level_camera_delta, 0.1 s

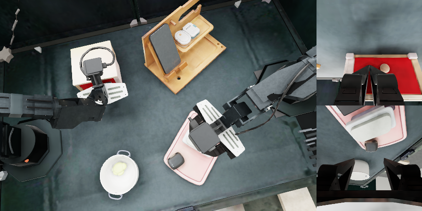R 86 543 74, -47 83 -30, 55 1 -84, 54. L -209 623 282, -14 74 66, -98 0 -21, 0. Camera 665, -4 95 32, 100 5 0

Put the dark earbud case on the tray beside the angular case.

R483518487500496501501
